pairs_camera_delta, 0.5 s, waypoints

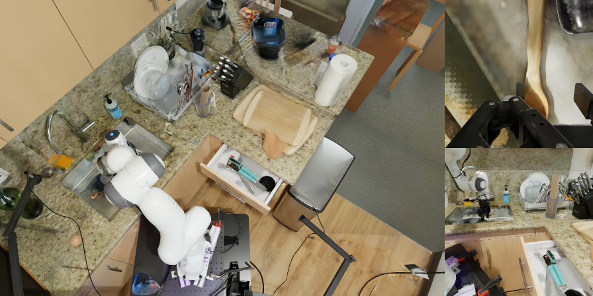R -493 118 1606, 4 52 85, -44 -76 48, 59. Camera 1617, 0 -45 -89

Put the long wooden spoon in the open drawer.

position x=+8 y=+64 z=+94 rotation rx=-0.4 ry=+0.0 rz=-0.1 grip=-10
